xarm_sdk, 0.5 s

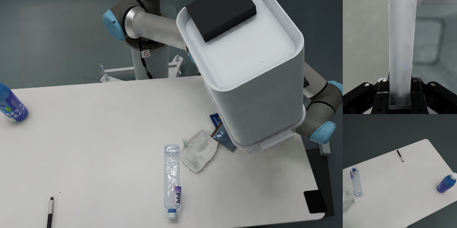R 365 553 388, 23 -26 94, 62 -70 -35, 22. Camera 849 441 979, -43 -16 -89, -37 93 1
arm.set_servo_cartesian([364.6, 552.9, 387.7, -20.2, -0.2, -138.3])
arm.set_gripper_position(215)

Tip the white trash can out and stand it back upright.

arm.set_servo_cartesian([365.4, 529.0, 405.9, -43.7, -0.1, -138.7])
arm.set_gripper_position(0)
